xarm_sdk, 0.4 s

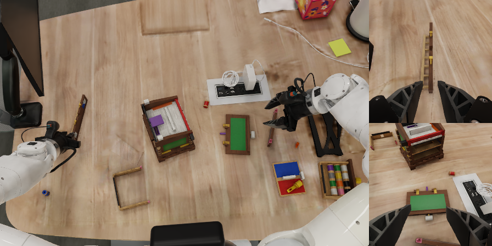R 455 -294 190, 13 63 -76, 98 -21 0, 52. L 483 394 76, 63 -11 -77, -18 -98 0, 22. Camera 16 -1 1169, 40 -2 -91, -7 -100 -1
right.set_servo_cartesian([455.2, -294.0, 190.2, -179.7, -40.3, 77.6])
right.set_gripper_position(546)
left.set_servo_cartesian([482.5, 393.9, 75.8, 179.9, -39.8, -10.1])
left.set_gripper_position(234)

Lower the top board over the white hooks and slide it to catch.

right.set_servo_cartesian([455.3, -293.8, 190.3, -179.8, -40.4, 77.7])
right.set_gripper_position(547)
left.set_servo_cartesian([508.1, 388.4, 49.4, 180.0, -39.8, -10.3])
